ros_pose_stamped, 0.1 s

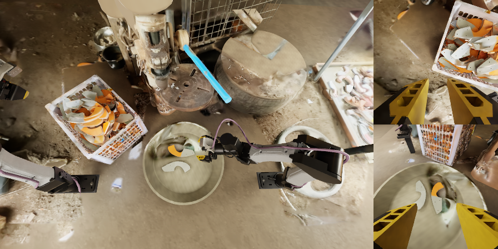R 157 -97 174, 11 84 -54, 99 -14 0, 72. L 354 647 374, 32 -17 -93, -44 -90 1, 33. Camera 8 13 927, 35 -6 -93, -2 -100 6
right_pose: {position: {x: 0.1575, y: -0.0970, z: 0.1744}, orientation: {x: -0.662, y: -0.575, z: -0.362, w: 0.316}}
right_gripper: {position: 0.0716}
left_pose: {position: {x: 0.3538, y: 0.6467, z: 0.3741}, orientation: {x: 0.959, y: -0.219, z: 0.176, w: 0.048}}
left_gripper: {position: 0.0333}

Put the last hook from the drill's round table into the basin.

right_pose: {position: {x: 0.1583, y: -0.0961, z: 0.1764}, orientation: {x: -0.660, y: -0.574, z: -0.366, w: 0.317}}
right_gripper: {position: 0.0727}
left_pose: {position: {x: 0.3541, y: 0.6468, z: 0.3741}, orientation: {x: 0.959, y: -0.219, z: 0.176, w: 0.048}}
left_gripper: {position: 0.0339}
